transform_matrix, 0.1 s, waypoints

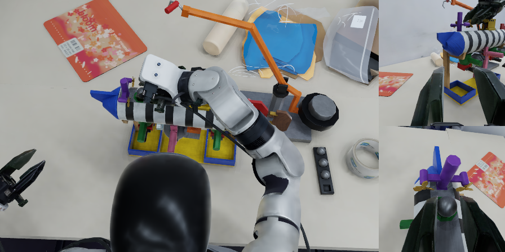R 346 76 247, 29 81 -50, 96 -21 21, 20. L 224 275 190, 69 -69 21, -70 -71 0, 28. Camera -101 -28 893, 50 1 -87, 3 -100 0
right matrix: -0.065 0.955 0.288 0.346 0.542 -0.209 0.814 0.076 0.838 0.209 -0.504 0.247; gripper: 0.020
left matrix: -0.150 -0.704 0.694 0.224 0.142 -0.710 -0.690 0.275 0.978 -0.005 0.207 0.190; gripper: 0.028

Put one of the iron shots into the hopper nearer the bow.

right matrix: -0.087 0.952 0.294 0.349 0.538 -0.204 0.818 0.080 0.839 0.229 -0.494 0.254; gripper: 0.014
left matrix: -0.140 -0.701 0.700 0.223 0.150 -0.714 -0.684 0.275 0.979 0.010 0.205 0.190; gripper: 0.029
